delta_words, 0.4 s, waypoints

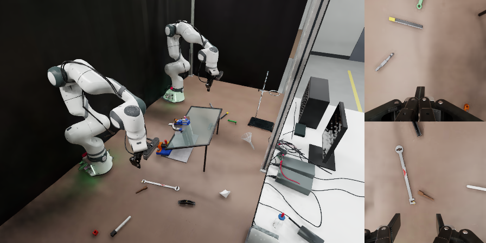R -217 840 765, -1 100 7, -45 5 -89, 57. L 227 842 1593, -4 100 4, -45 2 -89, 1. Camera 1122, 0 60 80, 100 0 0

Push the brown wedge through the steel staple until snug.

R right 1 down 4 tipnear 1 cw 3 tipleft 1 close 1 L up 1 tipaway 0 close 1
